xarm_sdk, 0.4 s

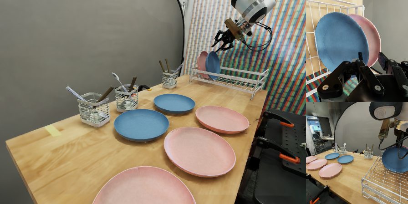R 603 -434 245, 67 -1 -74, 74 -3 67, 37. Camera 230 630 319, 59 -69 -42, -75 -66 3
arm.set_servo_cartesian([603.0, -433.7, 244.6, 137.6, -0.7, 88.0])
arm.set_gripper_position(369)

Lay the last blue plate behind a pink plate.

arm.set_servo_cartesian([624.1, -441.8, 220.1, 139.0, -0.2, 86.6])
arm.set_gripper_position(363)
